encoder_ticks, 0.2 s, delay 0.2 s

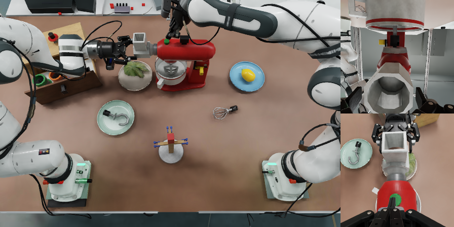R joints 23 25 23 -82 10 122 -49, 514 31 360, 1 42 -91, 100 -3 -1, 0. L joints 7 27 -17 -121 -91 97 -34, 520 179 265, -4 -100 4, 100 -4 0, 89. Camera -106 22 1058, 36 1 -93, 0 -100 -1
2313,2334,2315,1111,2162,3441,1495,0,2133,2353,1851,666,1016,3157,1662,89

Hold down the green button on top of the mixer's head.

2329,2364,2311,1121,2149,3463,1506,0,2126,2345,1851,658,1005,3171,1664,89
